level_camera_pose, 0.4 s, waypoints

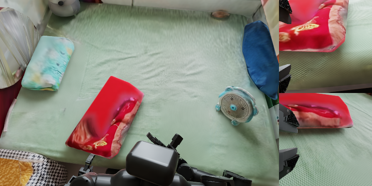R 100 1210 277, -38 65 66, 64 70 -32, 33. L -262 1248 136, 19 70 69, -18 71 -67, 82. Camera 1344, 2 90 44, 100 -2 0
R525803319462565566564570468033 L435812284519570569482571433082

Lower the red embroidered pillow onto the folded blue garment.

R525803319462566565565569468035 L435811286520568570482573434082
